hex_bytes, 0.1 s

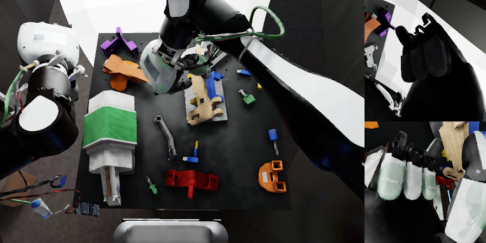R 17 583 352, 61 77 -19, 80 -60 11, 31, tips 40 98 68, 43 45 77, 23 76 1, 39 72 -12, 53 71 -25. L -253 510 318, 14 96 26, -18 -23 96, 63, tips 31 -117 78, 35 -31 87, 15 -76 10, 30 -76 -4, 44 -76 -15. Camera 700, -2 92 39, 100 3 0

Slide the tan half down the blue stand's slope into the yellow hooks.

800800800800800800D6B8008008008008008008008008008008008008008008008008008008008008005DD800800800800800800800800800800800800800800800
